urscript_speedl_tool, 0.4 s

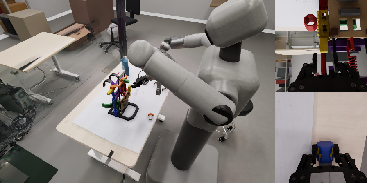R 151 825 1198, -33 94 12, 34 0 94, 32. L -21 638 733, -66 70 27, -38 -1 -92, 28. Camera 844, 0 69 72, 100 0 0

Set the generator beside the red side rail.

speedl(in_tool([0.021, -0.004, -0.062, 0.00, -0.01, 0.00]), a=5) # right
rq_move(255) # right
speedl(in_tool([0.027, 0.003, 0.009, 0.06, 0.05, -0.34]), a=5) # left
rq_move(153) # left
